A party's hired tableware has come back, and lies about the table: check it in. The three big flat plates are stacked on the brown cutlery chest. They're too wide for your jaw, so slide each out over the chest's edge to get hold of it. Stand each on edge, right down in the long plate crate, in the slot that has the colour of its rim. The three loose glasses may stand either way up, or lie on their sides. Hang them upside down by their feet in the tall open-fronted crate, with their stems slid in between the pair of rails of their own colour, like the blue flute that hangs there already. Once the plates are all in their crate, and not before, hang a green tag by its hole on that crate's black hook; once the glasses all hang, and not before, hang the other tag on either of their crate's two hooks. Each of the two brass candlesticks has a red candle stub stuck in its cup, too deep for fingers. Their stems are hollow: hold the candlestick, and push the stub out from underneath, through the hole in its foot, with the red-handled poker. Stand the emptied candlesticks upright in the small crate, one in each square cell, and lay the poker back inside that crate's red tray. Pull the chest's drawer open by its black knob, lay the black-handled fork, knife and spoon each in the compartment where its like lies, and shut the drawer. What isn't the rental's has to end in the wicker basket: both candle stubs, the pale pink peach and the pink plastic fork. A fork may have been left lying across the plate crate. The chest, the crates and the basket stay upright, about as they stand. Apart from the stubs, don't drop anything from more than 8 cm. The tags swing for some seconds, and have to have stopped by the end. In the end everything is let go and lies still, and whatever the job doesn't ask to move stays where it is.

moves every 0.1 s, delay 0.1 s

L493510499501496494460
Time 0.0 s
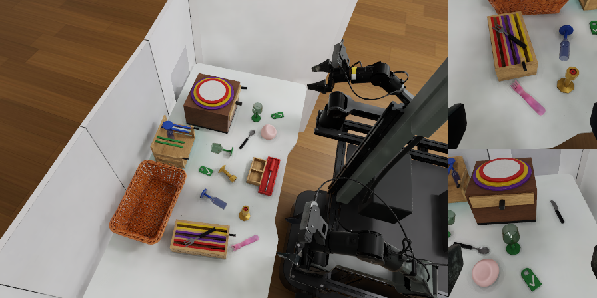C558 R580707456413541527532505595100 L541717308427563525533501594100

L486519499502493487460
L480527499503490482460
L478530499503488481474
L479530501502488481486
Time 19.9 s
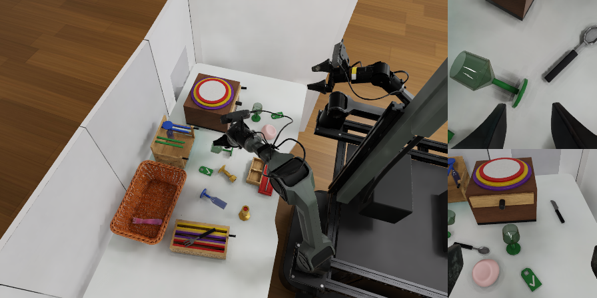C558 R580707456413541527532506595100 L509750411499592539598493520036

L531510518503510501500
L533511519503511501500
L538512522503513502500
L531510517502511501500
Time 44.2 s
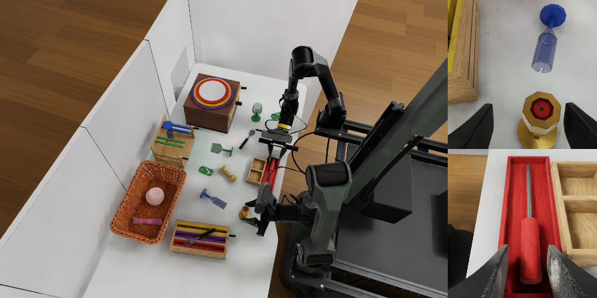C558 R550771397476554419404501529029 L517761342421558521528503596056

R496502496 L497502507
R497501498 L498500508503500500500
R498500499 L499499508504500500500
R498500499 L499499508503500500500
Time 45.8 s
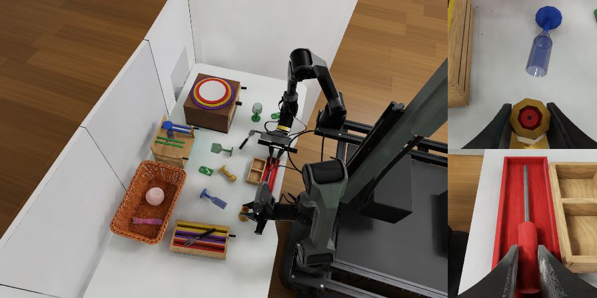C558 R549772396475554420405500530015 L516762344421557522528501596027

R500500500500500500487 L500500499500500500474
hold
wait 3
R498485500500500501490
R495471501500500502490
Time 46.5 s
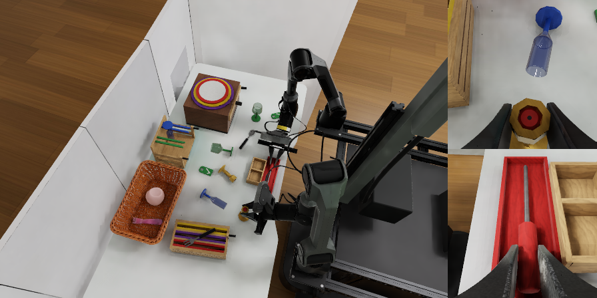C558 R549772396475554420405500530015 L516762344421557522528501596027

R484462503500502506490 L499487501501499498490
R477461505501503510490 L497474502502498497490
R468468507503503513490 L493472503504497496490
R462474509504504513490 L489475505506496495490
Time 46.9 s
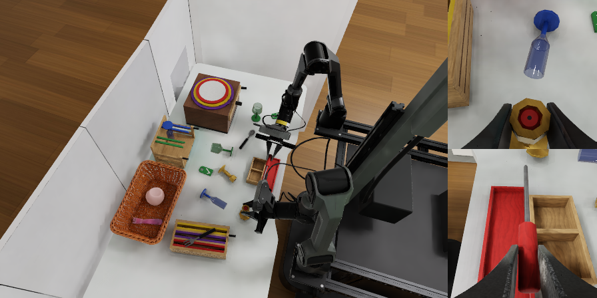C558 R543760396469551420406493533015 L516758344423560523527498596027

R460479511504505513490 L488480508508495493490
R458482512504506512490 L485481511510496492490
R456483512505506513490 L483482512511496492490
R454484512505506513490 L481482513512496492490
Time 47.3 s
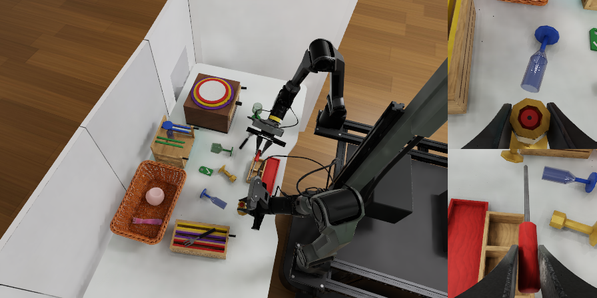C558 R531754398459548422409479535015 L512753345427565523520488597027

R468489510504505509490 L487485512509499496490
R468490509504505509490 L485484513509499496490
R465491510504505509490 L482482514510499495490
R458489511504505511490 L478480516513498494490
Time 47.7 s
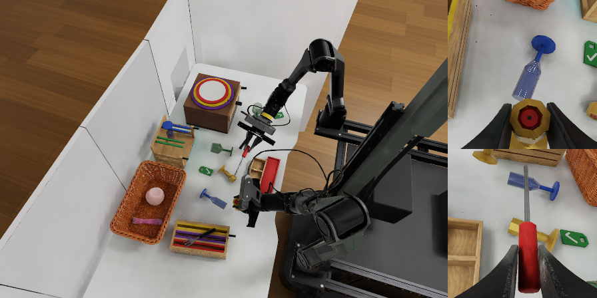C558 R519750400450545426414467538015 L508750347432568526513476596027

R470492509503504508490 L484483514510499497490
R470493509503504508490 L483483513510499496490
R465492509504505509490 L480481513511498495490
R457489511505506511490 L475478514514498494490
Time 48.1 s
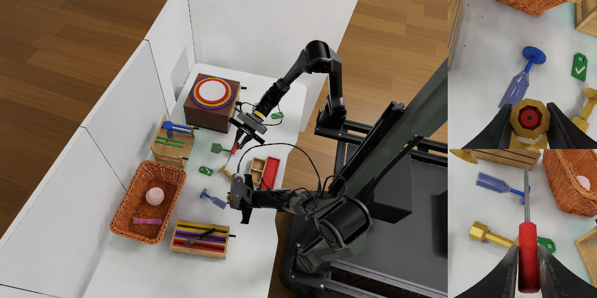C558 R508747402443541429419457540015 L502747350436571531508466594027

R469492509504505508490 L482481512510499497490
R469492509503505508490 L481481512511499496490
R466491509503505508490 L479480513511499495490
R458489511504505510490 L474478514514498493490
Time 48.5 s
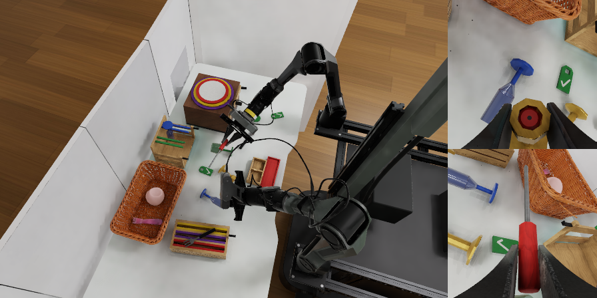C558 R497744404436537433426447541015 L496744353440571537501455589027

R469491509503505507490 L480483511510499496490
R469492509503505508490 L479484511510499494490
R466492511503505509490 L475483511511498492490
R465492510503505509490 L474481512511498492490
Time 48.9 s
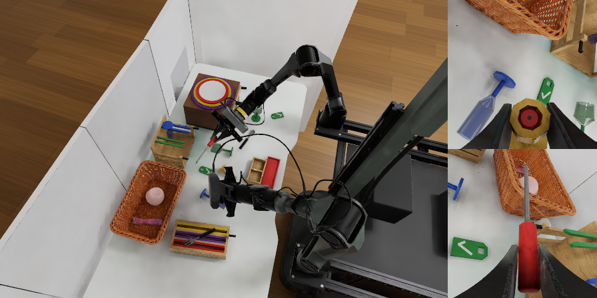C558 R486742406430532436433439542015 L489739356444571543494445583027

R465493511503505509490 L470477513513497490490
R466494512502505508490 L467475514514496488490
R474496511502504506490 L473479512512497490490
R485497508501503503490 L472478511511498490490
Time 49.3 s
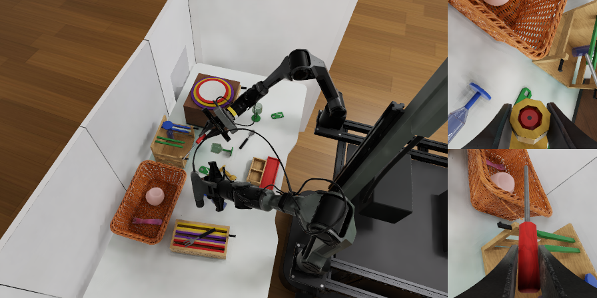C558 R475740408425526439442431543015 L479734359451571550483436575027

R493498507 L470476511512498488490
R496499506 L474478511511498490490
R496498506 L472476510512497489490
R496498506 L469475510513498488490
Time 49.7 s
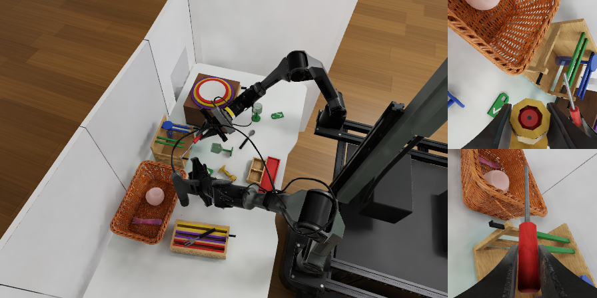C558 R473740409424525440443430542015 L470729362458571556472430566027

R496498506 L474478510511499490490
R497498505 L472478509512498489490
R498499504 L469477510514498488490
R499499502 L476481509512499490490
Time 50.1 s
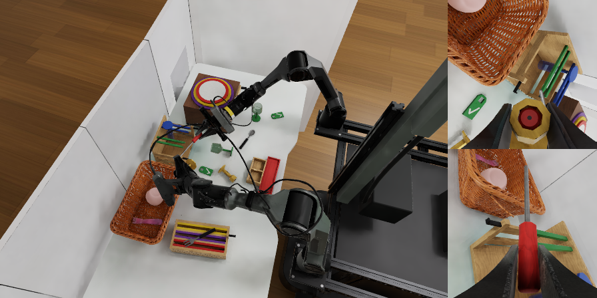C558 R472740410423525441444429543015 L460724364465569563461428557027

L475490510512499490490
L473498512513499489490
L480498511510499492490
L487504511508500494490
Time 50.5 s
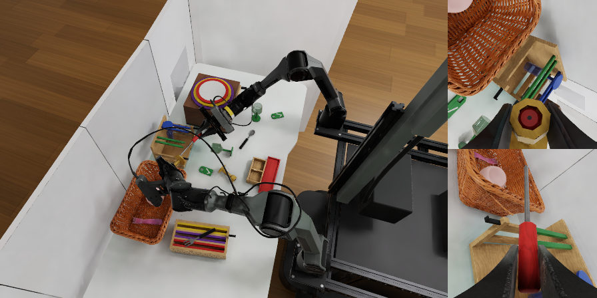C558 R472740410423526441444430543015 L451725366471566570450428548027

L490506510505501496490
L490507510505501497490
L492504509504501497490
L495502508504501498490
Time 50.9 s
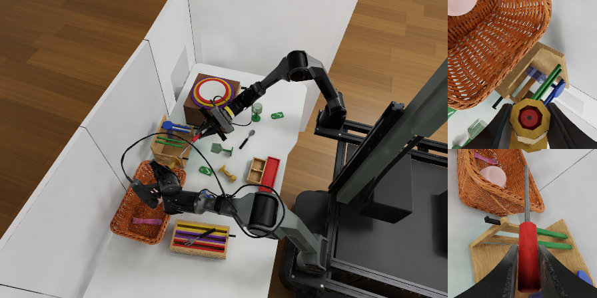C558 R472740410423526441444430543015 L447731367475566571445430546027

L497498508504501499490
L498497508503501500490
L498496508503501501490
L497495507503501501490
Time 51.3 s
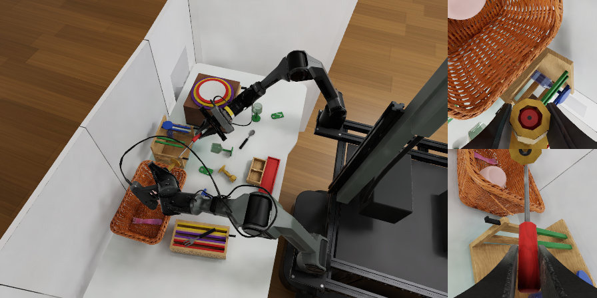C558 R472740410423526441444430543015 L446736368477566571443432545027

L497495507503501501490
L497496508503501501490
L498493507503501502490
L498490507503501502490
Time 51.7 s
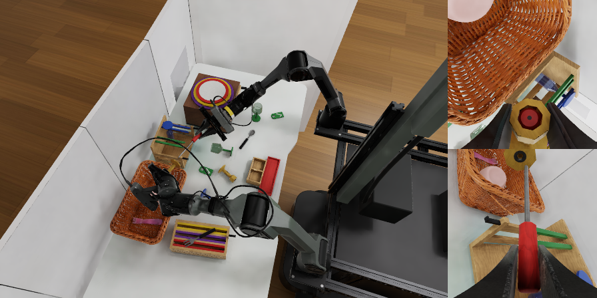C558 R472740410423526441444430543015 L446738368478567571441433545027

L498487507503501503490
L498487506503501503490
L498487506503501503490
L498487506503501502490
L498488506502501502490
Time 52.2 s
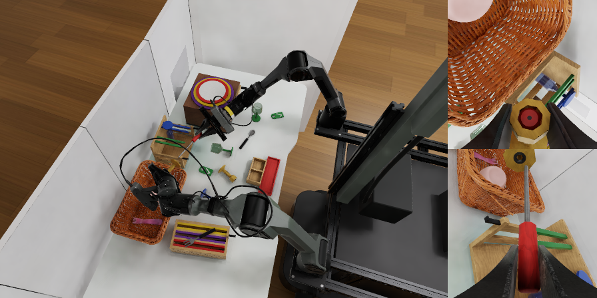C558 R472740410423526441444430543015 L446738369478566572442432545027

L500491504
L502496503
L502498502
L502498501
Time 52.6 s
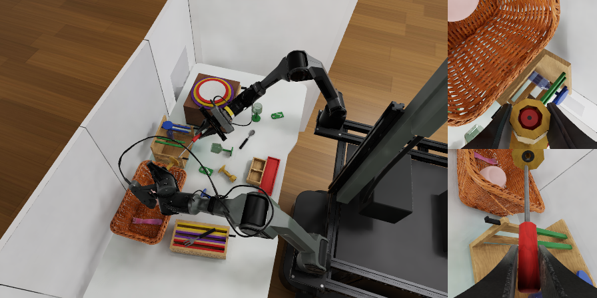C558 R472740410423526441444430543015 L445736370477565573443430544027

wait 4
R499498498
R498496496501500500490
R498496496
R498497496
R499499496
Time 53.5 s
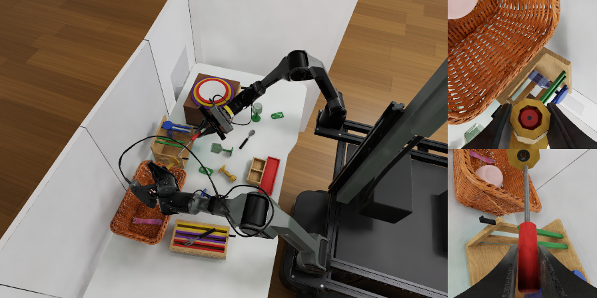C558 R471739410422526442444429544015 L445736370477565573443430544027

R500501495
R500501493
R499502493
R498502492
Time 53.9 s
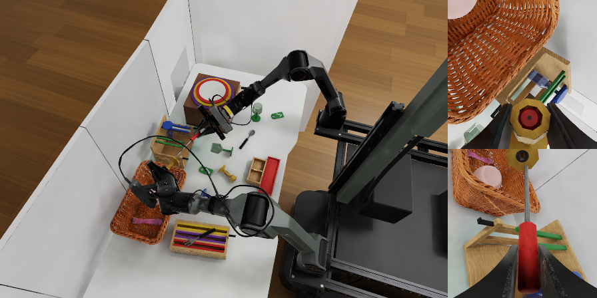C558 R471739410422526442444429543015 L445736370477565573443430544027

R497502491
R497503491
R498504491
R498506491
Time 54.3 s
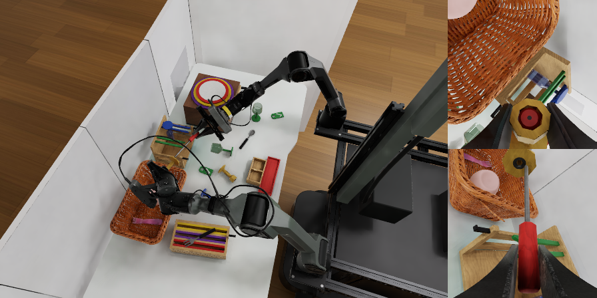C558 R470737408422525442445428543015 L445736370477565573443430544027

R498507491
R497507491
R497508491
R497508491
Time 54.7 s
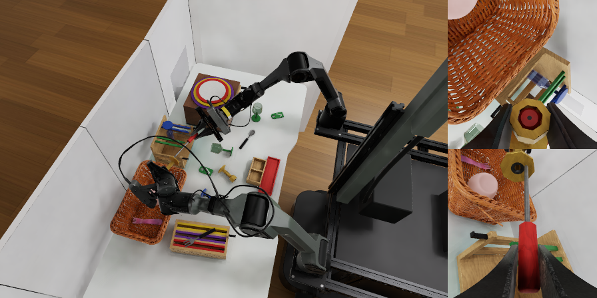C558 R468736407422525443446428543015 L445736370477564573443430544027

R498508489
R498507487
R498507486 L502501502
R499507488 L502501503
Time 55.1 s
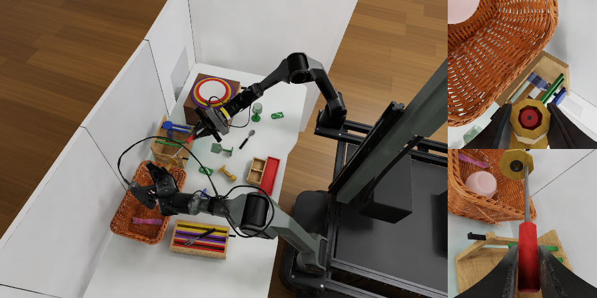C558 R467736406422525443445428543015 L444736369476565572443430543027

R500507489 L503501504
R501507489 L504501504
R502507489 L504500504
R502507489 L504501504
R502507489 L504501504
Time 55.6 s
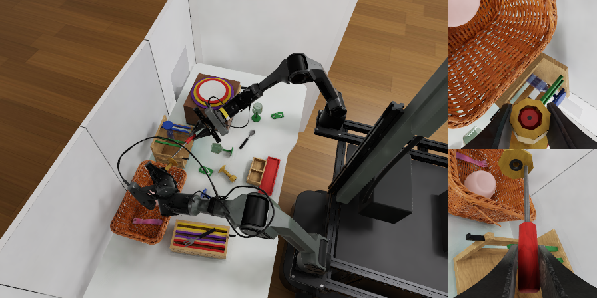C558 R467737406421526444445429544015 L444736369475565572443430543027

R502505490 L503500504
R502504490 L503500504
R503503491 L503500504
R503502492 L503500504
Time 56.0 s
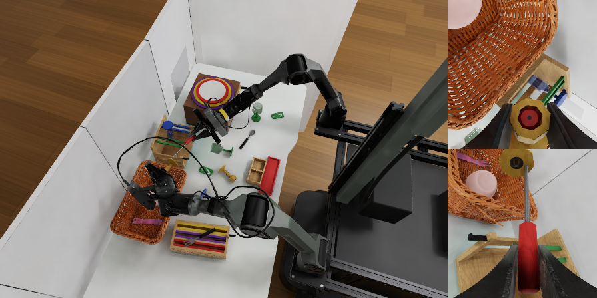C558 R466738405421526444445430545015 L444736368475565572443430544027

R503501493 L504500505
R503501494 L504500505
R503501494 L503500504
R502501494 L503500504
R502501494 L503500504
R502501494 L503500504
R502500495 L503500504
R502500495 L503500504
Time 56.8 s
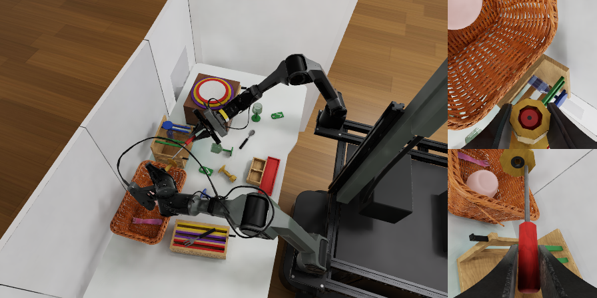C558 R466738405422526444445430545015 L444736368475565572444430544027

R502500495 L504500504
R502500495 L503500504
R502500495 L503500504
R502500495 L503500504
R502499495 L503500504
R504500501 L503500504
R506500506 L503500504
R506500506 L503500504
R507501509 L503500504
R508500511 L502500503
R508499512
R506498510
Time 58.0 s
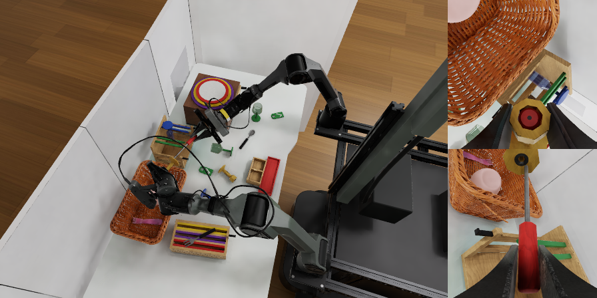C558 R468740406422527443444430545015 L445736370477565572444430545027

R506496511 L497500497
R506495513 L496500496
R507495515 L496500496
R506494515 L495501495
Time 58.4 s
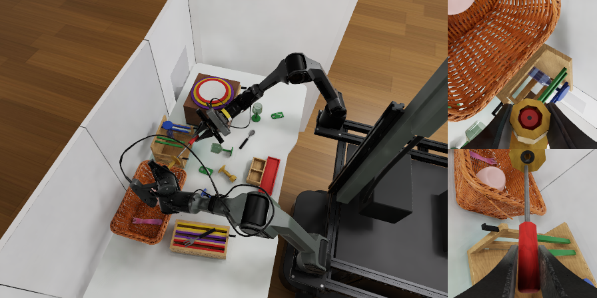C558 R470741407423527442443431544015 L446736371479565573444430545027

R504493515 L494501494
R501492514 L494501493
R500491515 L494501493
R500491515 L494501493
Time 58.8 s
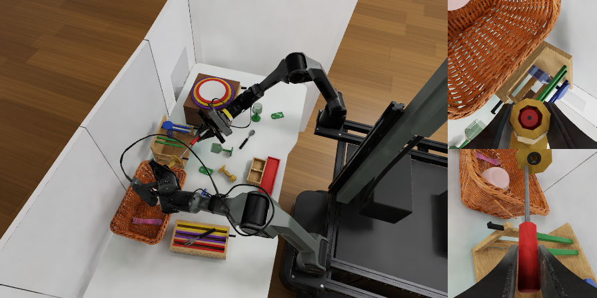C558 R471741407424527441442430542015 L446735371479564574444430545027

R500491515 L494501494
R499493514 L495501494
R498495513500503500490 L496501494
R498500511500503499490 L496501495
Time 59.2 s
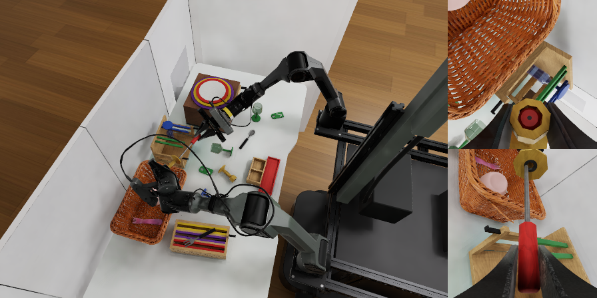C558 R471739408424525440443429542015 L446735371479564574444430545027

R499503507 L496501495
R499504504 L497501497
R499503502 L498501497
R499503502 L498500498
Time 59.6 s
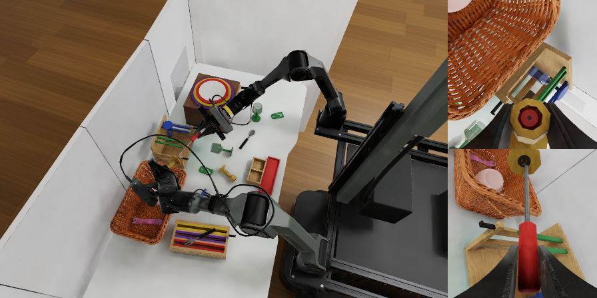C558 R471738409423525441444429543015 L446735371478564573444430544027

R499502501
hold
hold
hold
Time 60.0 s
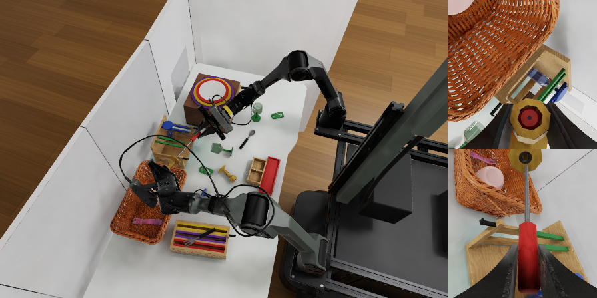C558 R471739410423526442444429543015 L446735371478564573443430544027

hold
R499500497
R499501493499499500490
R498501492
R497500492
R496500491
R495501491
R494501492
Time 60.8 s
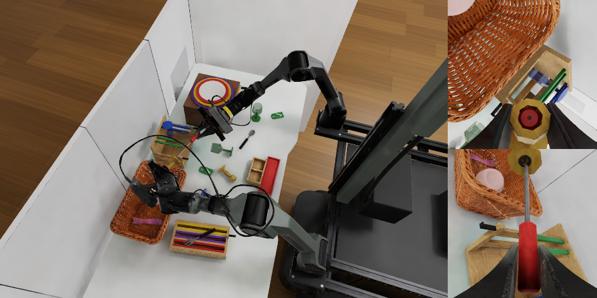C558 R471738408423526441443429543015 L446736371478565573443430544027

R494502493
R495501493
R495501492
R495501491
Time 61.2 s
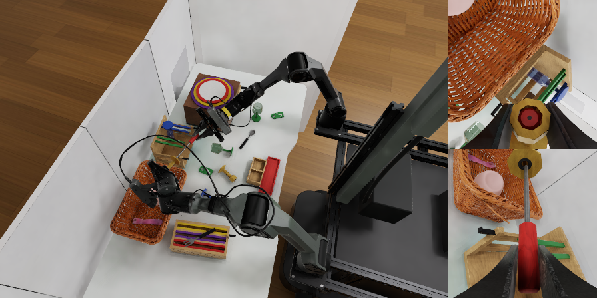C558 R470738407423526442443429543015 L446735371478564573444430544027

R495502491
R495502492
R495502492
R495501492
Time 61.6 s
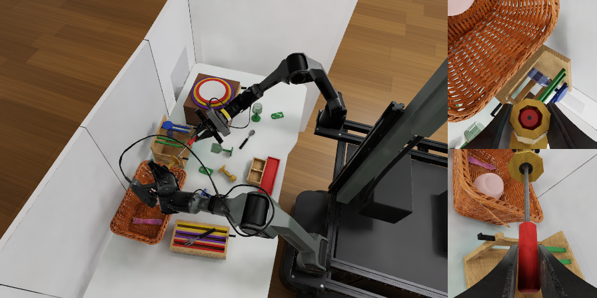C558 R469738405423526441443429543015 L446735371478564573444430544027

R495501492
R496501494
R496502496
R497502497
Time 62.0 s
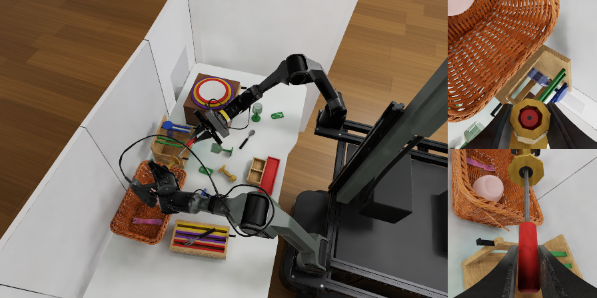C558 R468738404423526442443429543015 L446735371478564573444430544027

R498502497
R498502497
R498502497
R498502497
R499502498
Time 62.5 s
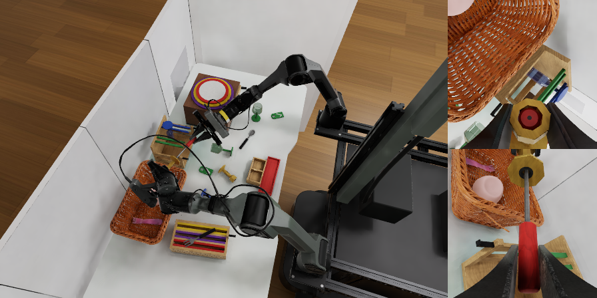C558 R467738403423526441443429543015 L446735371478564573444430544027

hold
hold
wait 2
R497500496
R494499491
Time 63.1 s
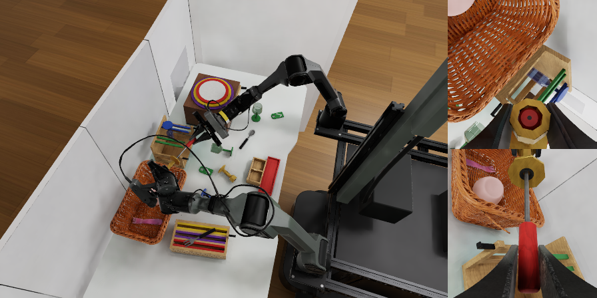C558 R467738402423526441443430543015 L446735370478565573444430544027

R492498488
R492498487
R492498486
R492498487
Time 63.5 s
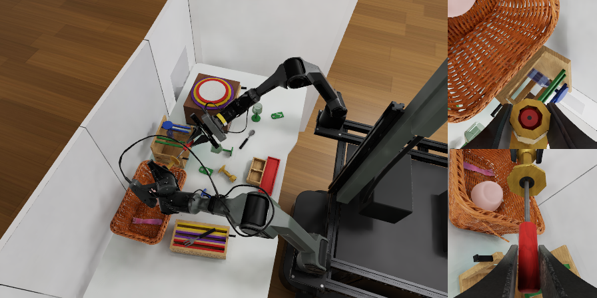C558 R465738399423526441444429543015 L445736370478565573443430544027

R492497486
R492497487
R494498491
R495498492
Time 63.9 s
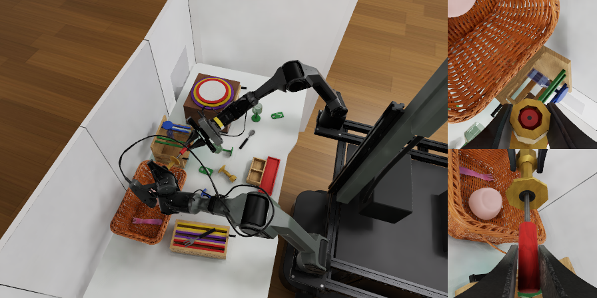C558 R462737394423526441443429543015 L445736370478565573443430544027

R495498492
R495498492
R497498494 L502500503
R497498493 L504500504
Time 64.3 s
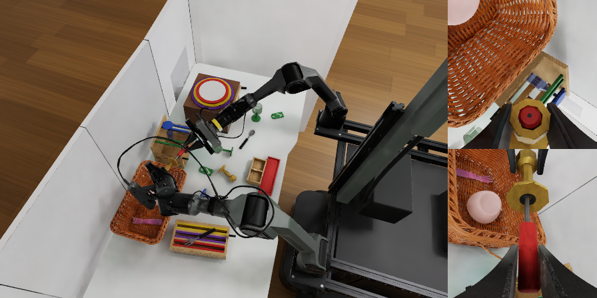C558 R460737392423526442444429543015 L444735369476565572443430543027

R497498492 L504501504
R496498491 L503501502
R496498493
R498499496 L499500498
